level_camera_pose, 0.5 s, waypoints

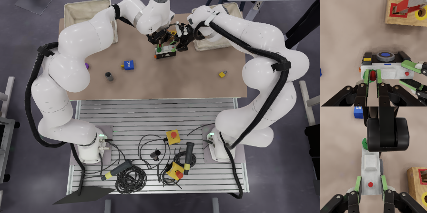R 71 990 658, -69 71 -14, -19 0 98, 39. L -7 960 655, 0 100 2, 98 -1 20, 12. Camera 1069, -1 96 28, 100 1 0
R518748415431571486481500598039 L498740414500600502598499520012

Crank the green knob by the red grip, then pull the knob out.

R518748415431571486481500598000 L498737414500600502598499520000
